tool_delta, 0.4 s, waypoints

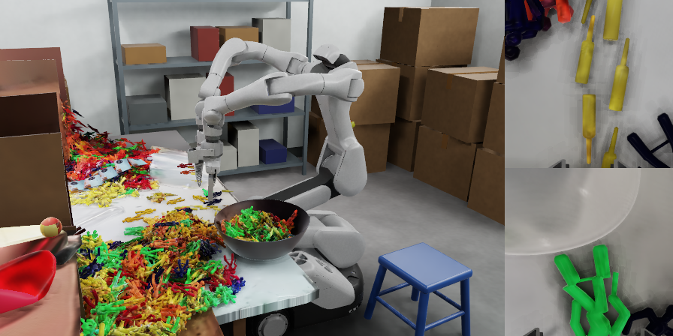R -203 778 1936, 0 100 -6, 100 0 2, 54. L -172 774 1778, -5 100 0, -6 0 100, 23. Camera 833, 0 34 94, 100 0 0

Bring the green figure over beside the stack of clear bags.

R520496506500503487501 L500500500500500500500
